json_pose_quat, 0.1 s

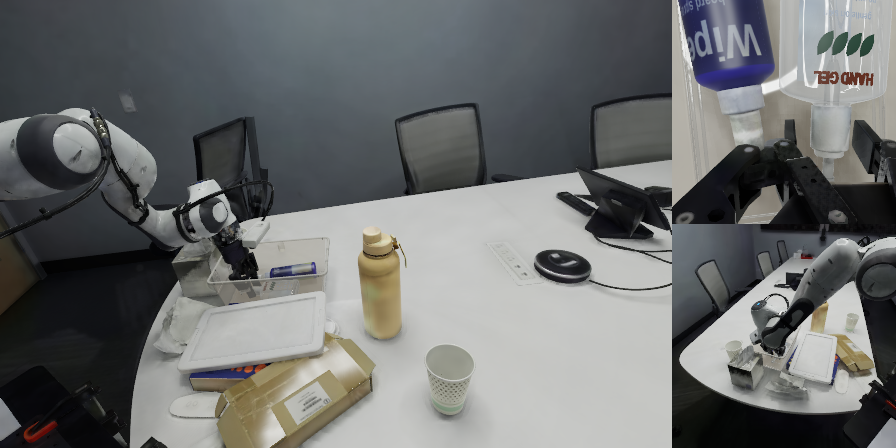R 669 184 25, 4 -27 -96, -89 -45 9, 46. Camera 132 -537 658, 71 52 -46, 54 -83 -11
{"arm": {"position": [0.669, 0.184, 0.025], "rotation": [0.106, 0.848, -0.511, 0.088], "gripper": 0.046}}

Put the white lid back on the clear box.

{"arm": {"position": [0.669, 0.184, 0.029], "rotation": [0.107, 0.848, -0.511, 0.087]}}
